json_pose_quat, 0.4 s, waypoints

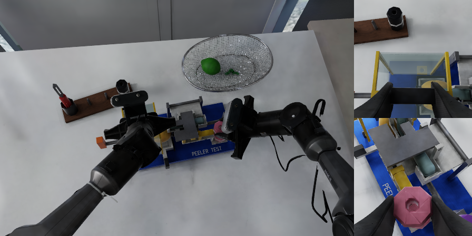R 376 -133 150, 28 60 -75, 94 -34 8, 36. L 395 81 194, 60 8 -79, 13 -99 -1, 40. Camera 84 9 893, 41 -3 -91, -7 -100 0
{"right": {"position": [0.376, -0.133, 0.150], "rotation": [0.172, -0.757, -0.549, -0.310], "gripper": 0.036}, "left": {"position": [0.395, 0.081, 0.194], "rotation": [0.023, -0.945, -0.060, -0.320], "gripper": 0.040}}

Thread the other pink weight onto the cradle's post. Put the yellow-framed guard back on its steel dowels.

{"right": {"position": [0.386, -0.143, 0.121], "rotation": [0.199, -0.777, -0.506, -0.317], "gripper": 0.000}, "left": {"position": [0.399, 0.049, 0.188], "rotation": [0.020, -0.942, -0.066, -0.327], "gripper": 0.000}}
